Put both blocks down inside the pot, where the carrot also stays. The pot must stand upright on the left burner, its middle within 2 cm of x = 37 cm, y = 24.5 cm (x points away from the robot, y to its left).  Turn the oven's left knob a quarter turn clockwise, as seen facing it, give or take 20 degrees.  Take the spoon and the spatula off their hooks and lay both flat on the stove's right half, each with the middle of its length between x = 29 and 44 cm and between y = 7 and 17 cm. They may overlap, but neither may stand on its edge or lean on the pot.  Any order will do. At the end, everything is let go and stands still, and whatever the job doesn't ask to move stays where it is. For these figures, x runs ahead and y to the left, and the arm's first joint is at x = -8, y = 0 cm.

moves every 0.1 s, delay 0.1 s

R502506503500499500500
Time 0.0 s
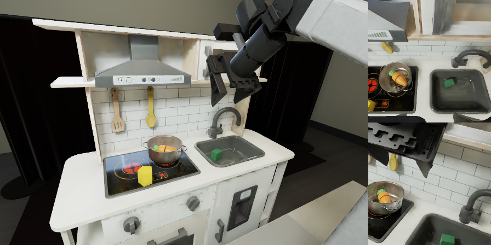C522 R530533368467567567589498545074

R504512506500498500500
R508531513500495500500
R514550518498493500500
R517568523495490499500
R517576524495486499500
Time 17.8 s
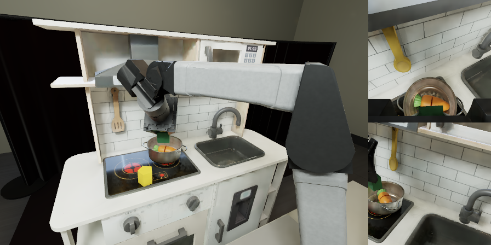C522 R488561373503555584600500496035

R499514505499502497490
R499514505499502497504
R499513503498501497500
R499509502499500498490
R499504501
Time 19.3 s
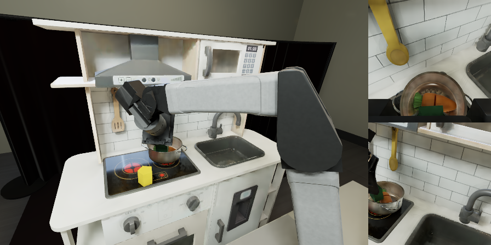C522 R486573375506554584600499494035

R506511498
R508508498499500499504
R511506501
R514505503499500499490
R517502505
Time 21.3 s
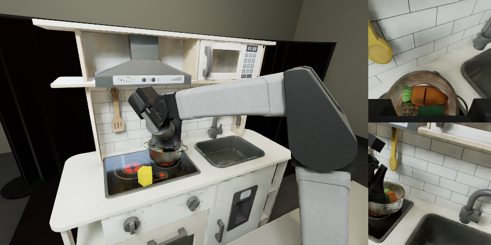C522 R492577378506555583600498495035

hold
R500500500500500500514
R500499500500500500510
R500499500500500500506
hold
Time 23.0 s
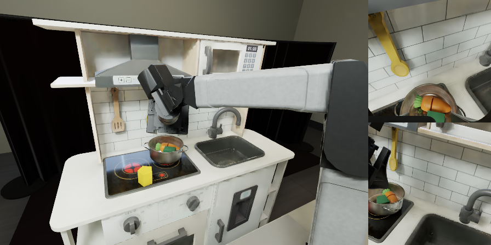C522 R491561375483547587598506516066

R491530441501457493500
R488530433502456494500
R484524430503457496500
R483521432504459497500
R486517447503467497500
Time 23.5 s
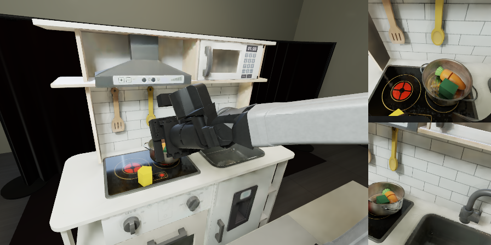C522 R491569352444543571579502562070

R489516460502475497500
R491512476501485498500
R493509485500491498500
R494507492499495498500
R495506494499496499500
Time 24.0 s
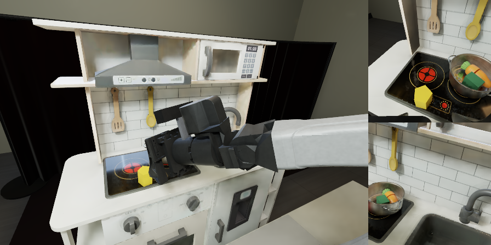C522 R490572343432543560566499575070

R496506494499497499500
R496506495
R497506496
R498506497
R499505499
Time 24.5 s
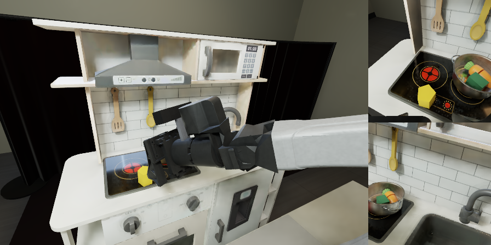C522 R489572341431543558564499577070

R499504500
R499503500
R499503500
hold
hold
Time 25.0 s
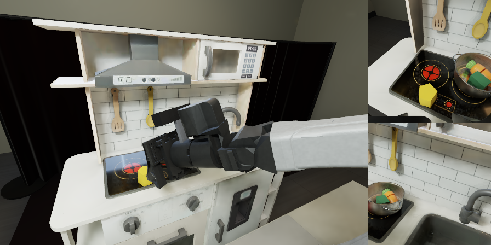C522 R488573341431544557563499577070

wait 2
R498501502
R497502504
R492506507
R489507510
R485510514
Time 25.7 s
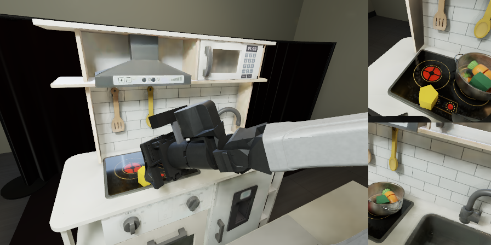C522 R486576342431544557563499577070

R482510516
R481507516501499501500
R482502516
R485494515502499503500
R488489515502500503500
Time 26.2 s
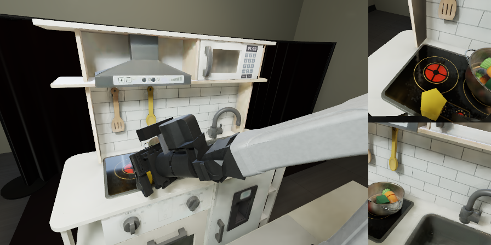C522 R480585345431547555562498579070

R492484513502500503500
R493482511502501504500
R495482510502501504500
R496483510502501504500
R496483510502501504500
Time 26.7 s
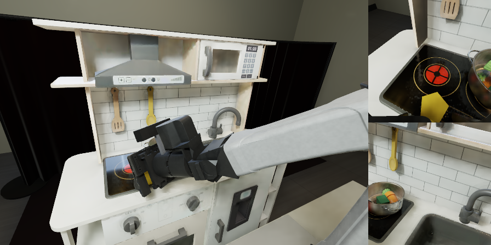C522 R479585346431547554561498579070

R496483510502501504500
R496486508502501503500
R497492504
R499497502
hold
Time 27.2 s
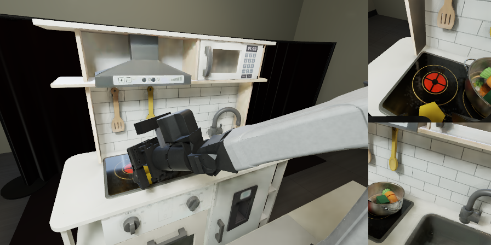C522 R477581348430544556562499579070

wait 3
R500499500
R500499501
R500498502
R501499502
R501499501
R501500501
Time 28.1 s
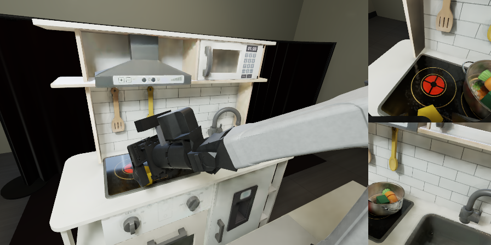C522 R477580349430543556562499578070

hold
R502502499
R502503498
R502503498
R502503498
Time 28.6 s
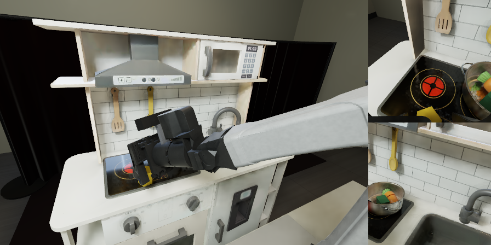C522 R477579350430543556562499578070

R501502499
hold
hold
R501501499500500499460
R501501499500500500460
R500500500500500500473
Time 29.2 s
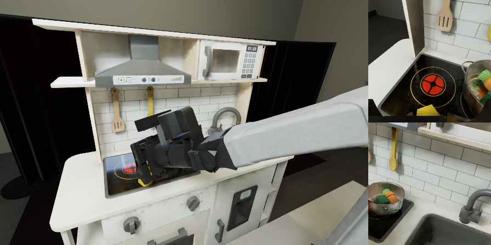C522 R477580349430544556562499579036

R500500500500500500492
R500500500500500500493
R500499500500500500493
R500494500
R500489499
R500473500500502501490
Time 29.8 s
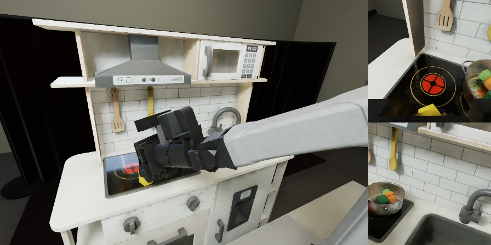C522 R478580349430545556562499579035

R500457500501503502490
R500438512503511504490
R501425524504518506490
R505439547505526507490
R509464564504529506490
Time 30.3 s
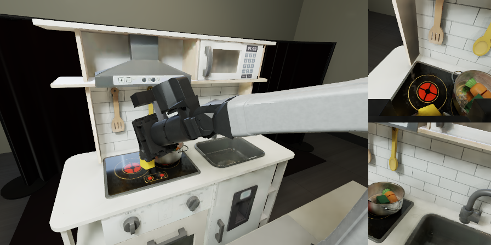C522 R478563353436546561568498573035

R515501569500529501490
R517520564498527498490
R512519544499519499490
R508510529501513501490
R504499516502509503490
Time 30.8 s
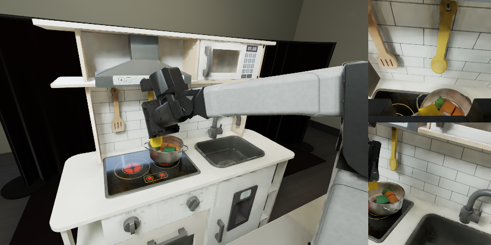C522 R481564376456546577586497551035

R502495510502506503490
R500494507501505503490
R500495506501504503490
R500495506501504503490
R501496505501504502490
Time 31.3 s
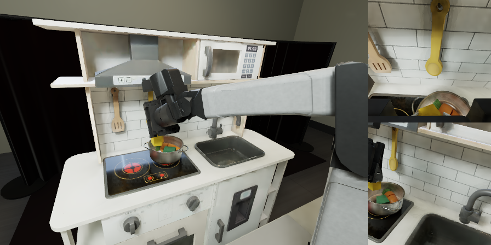C522 R481564378458546579588497548035

R500496505501503502490
R500497504
R500499502
hold
hold
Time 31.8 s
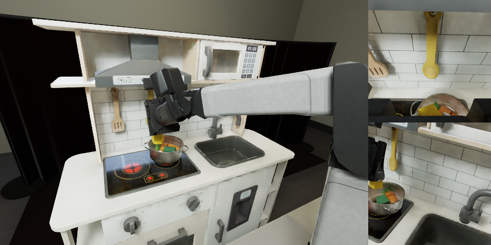C522 R482563379460544580589498545035

hold
R500503501
R500506501
R501514501
R502523499
R504534497498500497490
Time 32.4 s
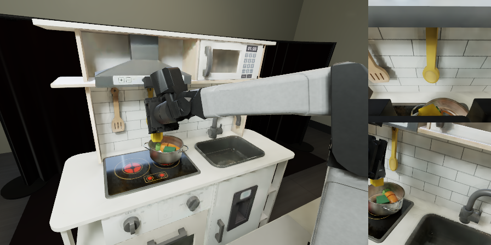C522 R480562381459539582589501545035

R506543494496500495490
R506540494496499495490
R506532494496499495490
R506523494497499496490
R505518495497499497490
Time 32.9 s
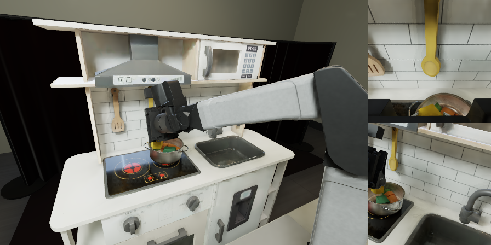C522 R480569381459541582589500545035

R505518494497499497490
R505517494497499496490
R505518494497499496490
R505517494497499496490
R504514495498499497490
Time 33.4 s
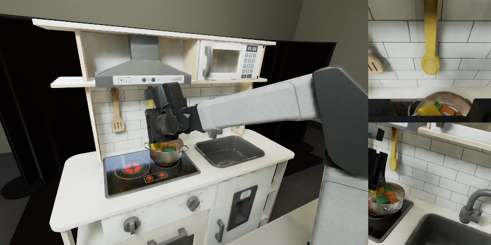C522 R481571380460542581590500545035

R502508497
R501503498
hold
hold
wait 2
R499499499500500500514
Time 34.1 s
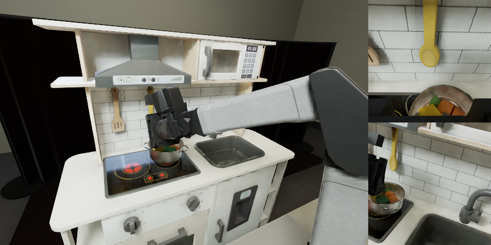C522 R482574380461544581589498545035

R499499499500500500510
R499499499500500500507
hold
hold
hold
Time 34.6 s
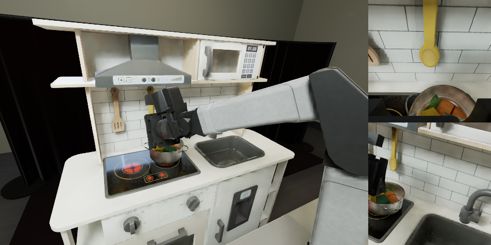C522 R482574380461544581589498545044

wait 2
R500494501
R500489501
R499476503
R497459506
R514463517498499509494
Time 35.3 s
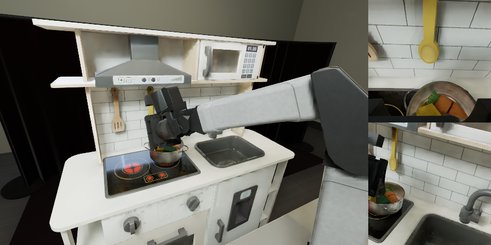C522 R483573379462548579589496545044

R533476525494499513494
R547491527490500514493
R543498521489498514500
R525503506490495512500
R513505499492494510500
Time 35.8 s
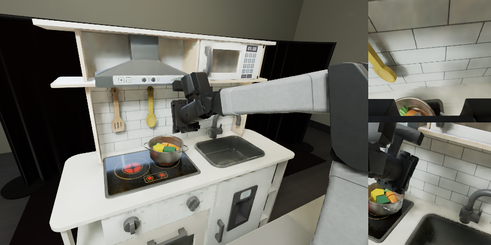C522 R499568391460549578591510540032

R503502494494495507500
R500497493497496506500
R499494494498498504500
R501494495499499503500
R502494497
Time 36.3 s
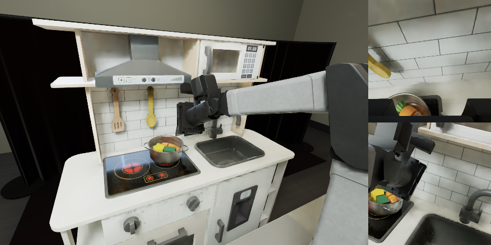C522 R500571391454552572588517544033

R502493498
R503494498
R503497499
hold
R501503499
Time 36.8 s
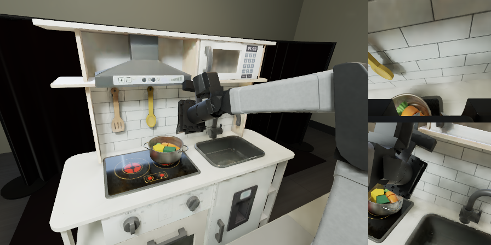C522 R501568391453550573588519544033

R500503499
hold
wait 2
R500503500
R500506501
R499512501
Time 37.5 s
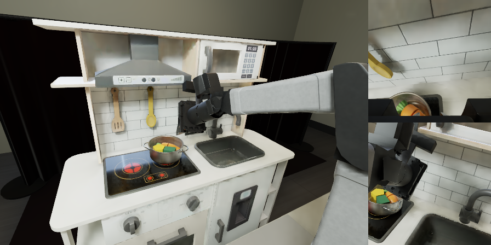C522 R501570390453552572588519543033

R499516502
R498520503
R497524502
R497521503
R497520503
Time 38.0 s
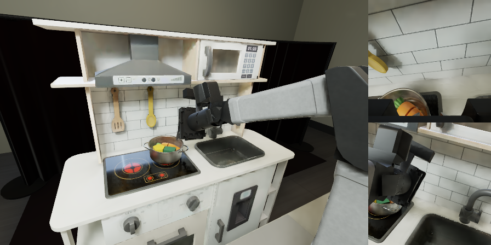C522 R501575390453550573588520544033

R497516503
R496514503
R497513503
R496512503
R497512503
R497512503
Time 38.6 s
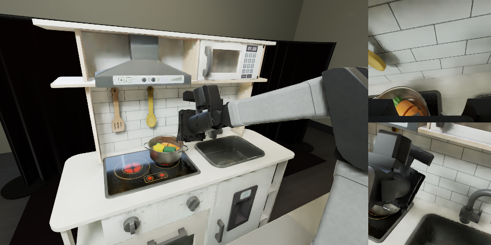C522 R501577390453549573588520544033

R497510502
R498506501
hold
hold
hold
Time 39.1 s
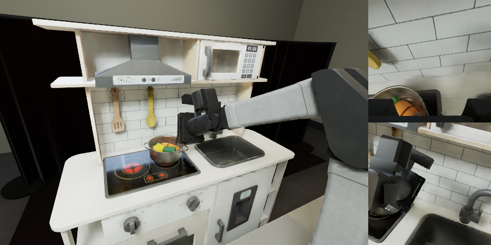C522 R500579391453551572588520543033

hold
R500500500500500500467
R500500500500500500467
R500501500500500500483
R501502499499500499493
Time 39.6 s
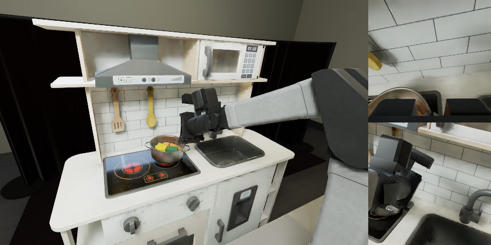C522 R500579391453550573588520544007

R501502499499500499493
R501502499499500500493
R501498499
R500495499
R500485499
R500475499
R486472492
R472468486504500502494
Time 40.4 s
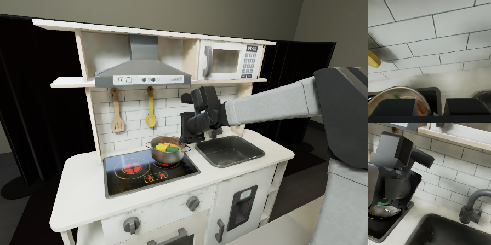C522 R501579389455555570589519542007

R459468479505500503494
R452469474506500505494
R452470476506502506494
R455471479506504506494
R463480487506506506494
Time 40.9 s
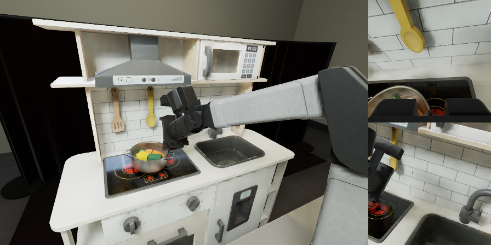C522 R486579376453557568587516547006

R470489492505506507494
R482495501505506507494
R491501504503505505494
R498504504502504503494
R499507502
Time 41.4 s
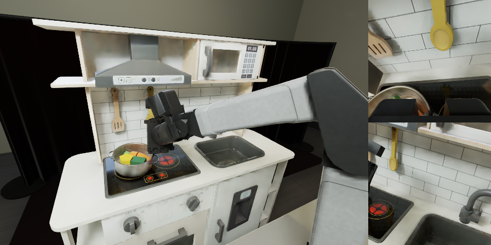C522 R476579373453551572588519544006

R500507500
R500506499
R500506499499500499514
R500506499499500499514
R500506499499500499513
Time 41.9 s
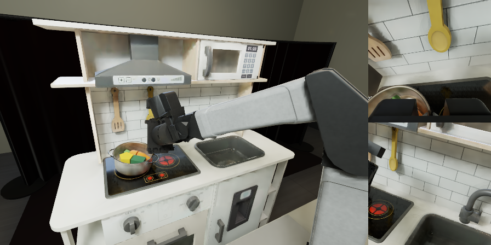C522 R476579373453550573588519544023

R500505499
hold
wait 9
R500495500
R500488500
R499470501
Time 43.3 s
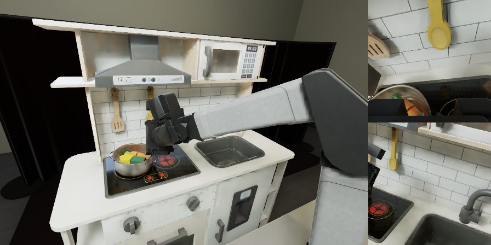C522 R477581372454552572588519543020

R497449503
R478430510513501507518
R459417516525501512518
R455425515534502513516
R464441513537505510507
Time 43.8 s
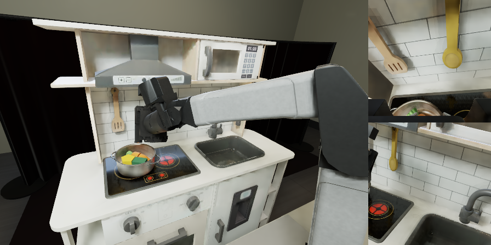C522 R466563373449535579586519547042

R479459512537508506507
R490477511534510502500
R493488510533510499500
R493489509534510498500
R489487514533509497500
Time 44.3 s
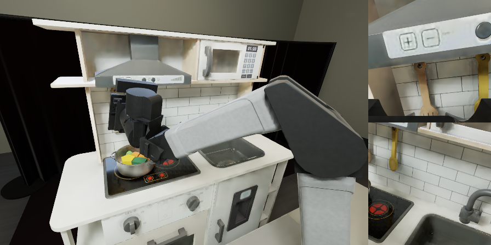C522 R454548376453485587586515550048

R485487521532509496500
R485486528522507496500
R485477530515504497500
R492465525511502501500
R498461522509501504500
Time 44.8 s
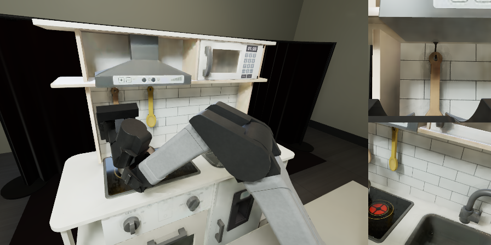C522 R446552383458462582589498545048

R500469515506500503500
R500476509505500502500
R501478507505499503500
R501476507505500503500
R501475506505500503500
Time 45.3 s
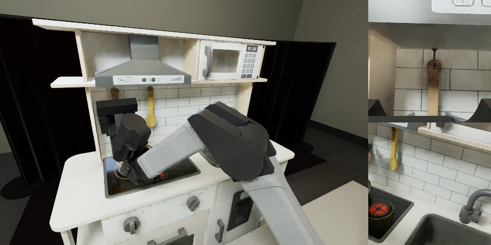C522 R446551385458461582590497545048

R502474506505500504500
R503479505504500503500
R503486503
R501491501
R500492499
